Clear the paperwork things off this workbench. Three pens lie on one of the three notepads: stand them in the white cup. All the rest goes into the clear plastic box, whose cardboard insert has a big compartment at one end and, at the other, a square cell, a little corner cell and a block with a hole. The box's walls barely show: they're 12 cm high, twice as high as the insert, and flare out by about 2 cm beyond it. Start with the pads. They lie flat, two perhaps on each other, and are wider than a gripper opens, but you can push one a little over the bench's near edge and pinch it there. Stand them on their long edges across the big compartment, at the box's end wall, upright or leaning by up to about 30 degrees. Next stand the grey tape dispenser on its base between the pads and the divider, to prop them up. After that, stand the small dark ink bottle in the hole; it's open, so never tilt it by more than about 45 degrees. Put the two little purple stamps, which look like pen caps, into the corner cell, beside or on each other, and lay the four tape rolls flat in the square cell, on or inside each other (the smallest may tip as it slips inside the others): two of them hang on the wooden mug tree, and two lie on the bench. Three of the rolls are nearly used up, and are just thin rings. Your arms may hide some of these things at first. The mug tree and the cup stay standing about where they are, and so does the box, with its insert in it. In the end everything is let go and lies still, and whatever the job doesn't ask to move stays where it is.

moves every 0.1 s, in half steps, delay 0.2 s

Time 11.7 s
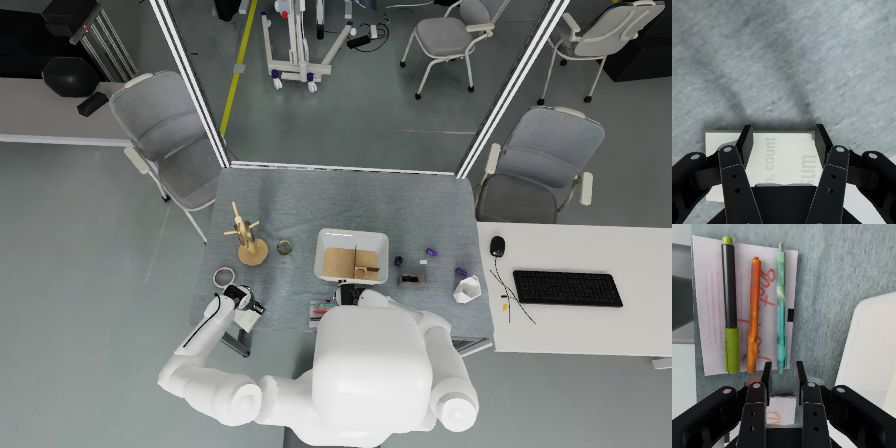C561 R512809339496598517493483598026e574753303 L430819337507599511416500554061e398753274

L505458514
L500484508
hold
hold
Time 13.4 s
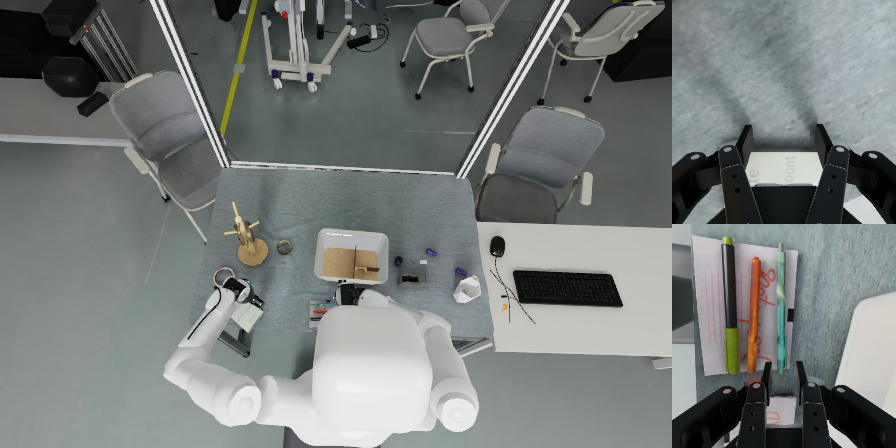C561 R512809339496598517493483598026e574753303 L428822344507599511416500555061e401754278

L489502484
L491500484
L491500484
L493502488
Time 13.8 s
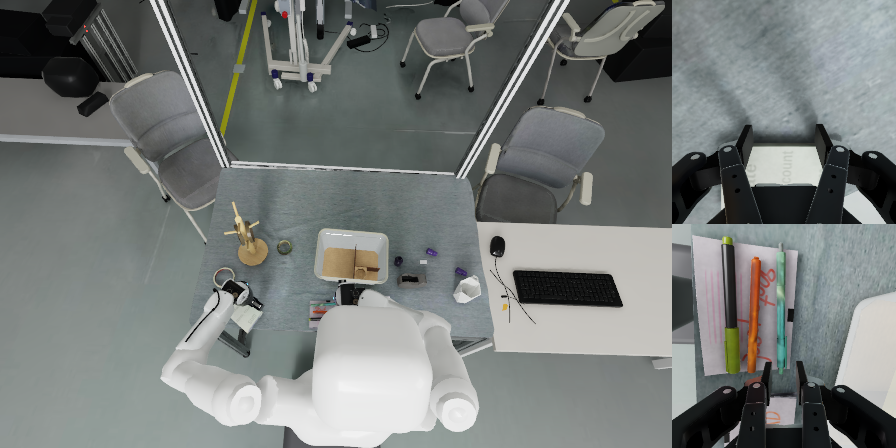C561 R512809339496598517493483598026e574753303 L427822341507599511416500555061e400753277

L493502488
L491500486
L491500488
L496500494
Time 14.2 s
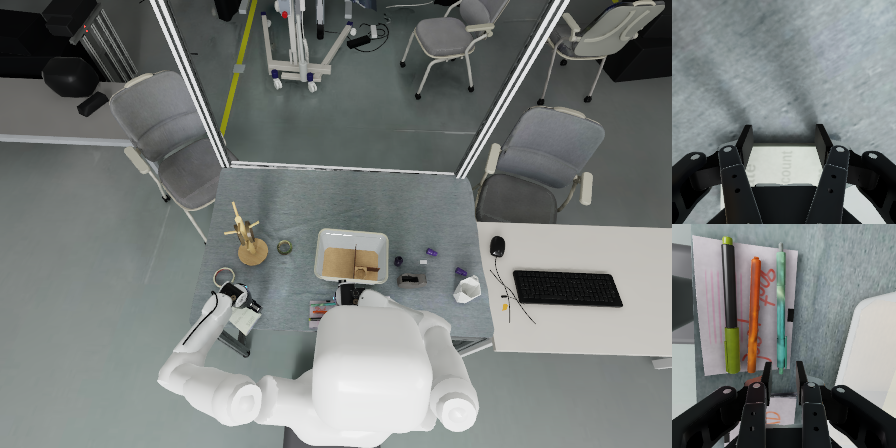C561 R512809339496598517493483598026e574753303 L426822339507599512416500555061e399753275

hold
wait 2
R500530502 L500492500
R500558504 L500482502
R500560498 L500472504
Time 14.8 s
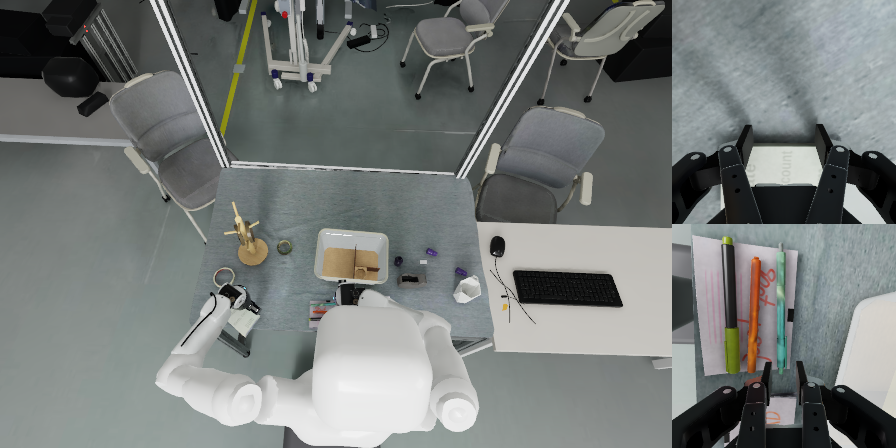C561 R512812340496598518493482598026e573753303 L425821338507599511416500555061e397752274

R498548496e494496506 L502466506
R498526496500498500474e499490512 L502462510
R500506502500498500474 L502462510
R500500500500500500486 L500500500
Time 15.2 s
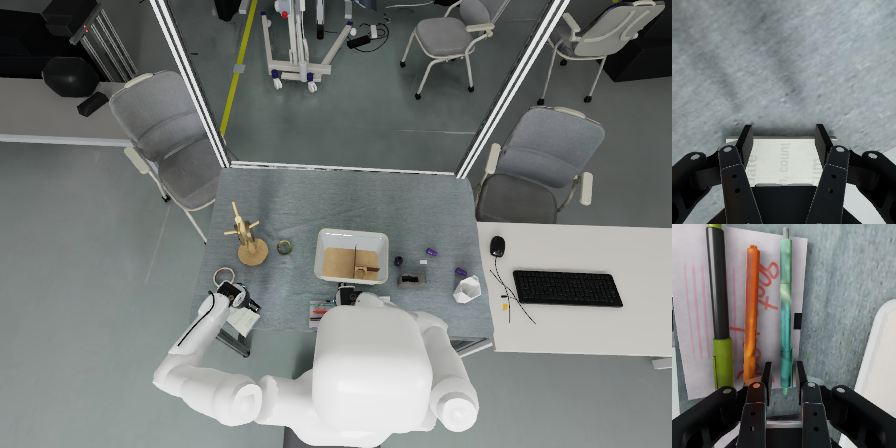C561 R511818340496598518493482598008e572754303 L426814339507599511416500555061e396751274

R500500500 L500500500
R498506500 L502500494
R496502498 L502494502
hold
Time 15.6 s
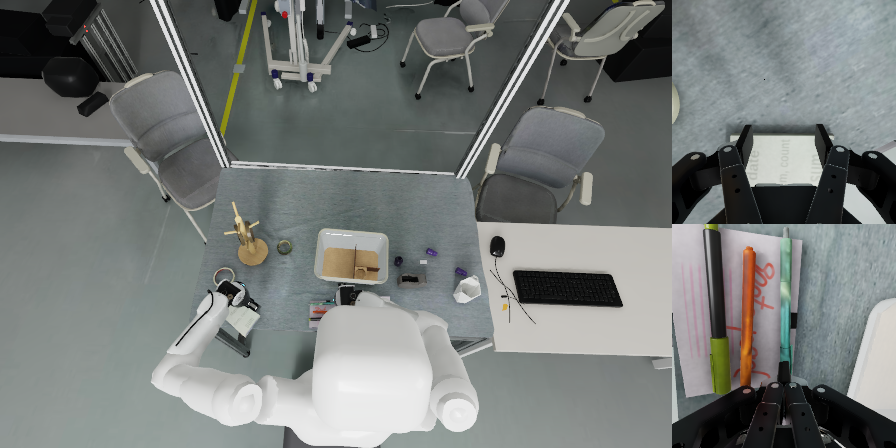C561 R511818340496598518493482598000e572753303 L426814339507599511416500555061e396750274

hold
R492476492498498502525
R487452487498498504525
R466450490494498508519
R448462490488500511500e477478529
